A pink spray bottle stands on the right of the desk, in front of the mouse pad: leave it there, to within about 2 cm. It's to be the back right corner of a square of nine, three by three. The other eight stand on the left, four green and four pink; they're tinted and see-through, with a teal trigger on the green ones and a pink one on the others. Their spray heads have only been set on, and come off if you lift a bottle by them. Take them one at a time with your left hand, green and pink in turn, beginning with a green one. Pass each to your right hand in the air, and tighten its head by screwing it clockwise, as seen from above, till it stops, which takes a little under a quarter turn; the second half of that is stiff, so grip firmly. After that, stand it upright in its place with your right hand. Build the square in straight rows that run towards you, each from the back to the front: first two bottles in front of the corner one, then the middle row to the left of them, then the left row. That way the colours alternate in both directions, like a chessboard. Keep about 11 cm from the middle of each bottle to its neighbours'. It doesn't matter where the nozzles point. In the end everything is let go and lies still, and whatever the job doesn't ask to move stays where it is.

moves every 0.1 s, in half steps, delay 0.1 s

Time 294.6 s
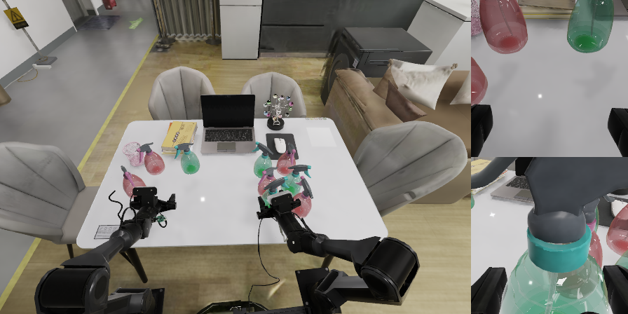C549 R535682360476534591596497527069 L422689362495553585600506502089

R530564511496514502490 L427518519522478499500
R518554507498508500490 L427510519524480501500
R510544502 L425506521526482503500
R506538498 L427502521528482505500
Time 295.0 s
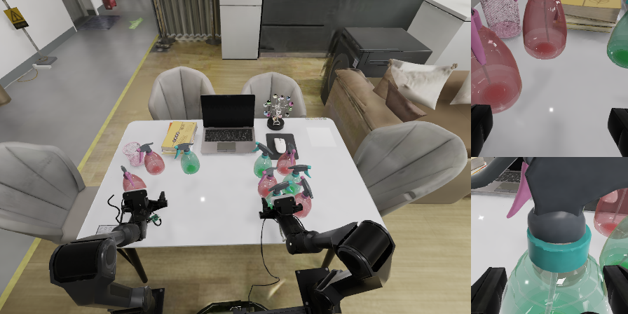C549 R538691361481535592598499520069 L409693366482545588598503519089

R506528496 L453496514522490503500
R506520496 L463490512520492505500
R506516496 L465486510518494505500
R506516496 L465484512518496505500
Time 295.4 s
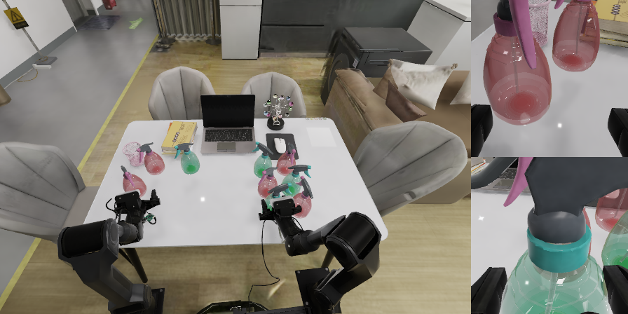C549 R538693361481534592598499521069 L400695367474538589596502527089

R508516496 L469480515520496505500
R506516496 L479478515518498505500
R506514496 L483476515518500505500
R508514496 L485474513516500505500
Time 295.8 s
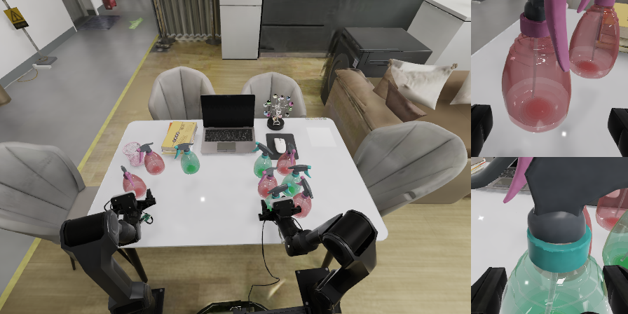C549 R538694361481534592598499521069 L395696369470534589595502531089

R508512496 L485474513516500505500
R508512494 L487474511516500505500
R508512494 L489476512516502505500
R508512496 L496474510514502505500
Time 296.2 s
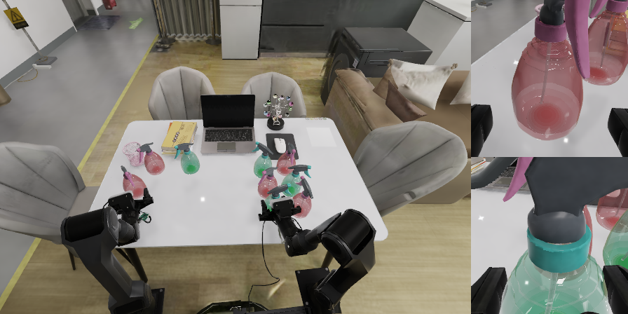C549 R538695361481534592598499521069 L392697369468531589594501534089

R506510498 L500474510512504505500
R504506498 L504474508510504504500
L504474508510504504500
L506474508510504504500
